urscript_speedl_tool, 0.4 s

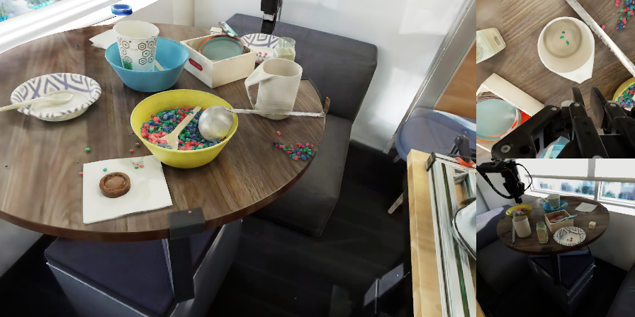R 75 197 575, 0 100 0, -24 0 -97, 13. Camera 382, 7 67 74, 100 -10 0

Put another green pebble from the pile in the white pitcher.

speedl(in_tool([-0.001, 0.001, 0.001, 0.00, 0.00, 0.00]), a=5)
rq_move(213)
